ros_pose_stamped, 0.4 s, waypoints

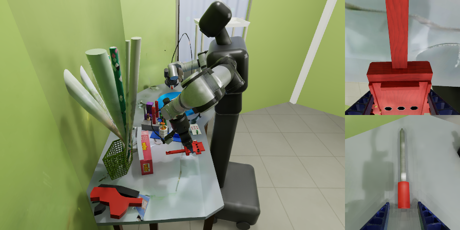R 405 -547 28, 17 -64 -75, -96 -26 0, 37. L 125 300 106, -27 -10 -96, 35 -94 0, 66. Camera 58 1124 886, 17 -81 -57, -98 -20 0
right_pose: {position: {x: 0.4047, y: -0.5468, z: 0.0277}, orientation: {x: 0.744, y: -0.566, z: 0.281, w: 0.217}}
right_gripper: {position: 0.0374}
left_pose: {position: {x: 0.1250, y: 0.3002, z: 0.1058}, orientation: {x: 0.974, y: 0.173, z: -0.146, w: 0.028}}
left_gripper: {position: 0.0658}

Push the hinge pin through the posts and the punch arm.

right_pose: {position: {x: 0.4072, y: -0.5593, z: 0.0152}, orientation: {x: 0.744, y: -0.564, z: 0.282, w: 0.219}}
right_gripper: {position: 0.0377}
left_pose: {position: {x: 0.1252, y: 0.3000, z: 0.1059}, orientation: {x: 0.974, y: 0.173, z: -0.146, w: 0.028}}
left_gripper: {position: 0.0250}
